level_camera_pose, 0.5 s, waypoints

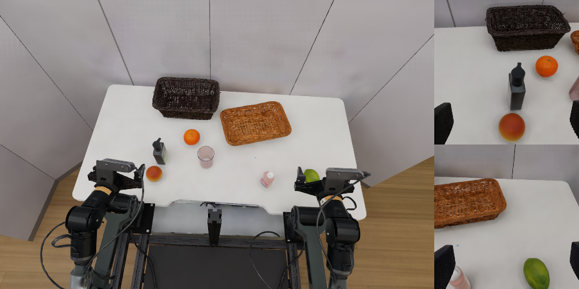R 323 732 287, 7 48 87, 100 -6 -5, 100. L -278 747 310, 16 51 84, 99 -5 -16, 100. Camera 1021, 1 89 46, 100 -1 0
R581683322507548587600494495100 L431687327516551584599495484100

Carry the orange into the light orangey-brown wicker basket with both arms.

R575675329494559580599491513084 L434684332520564574596503472084
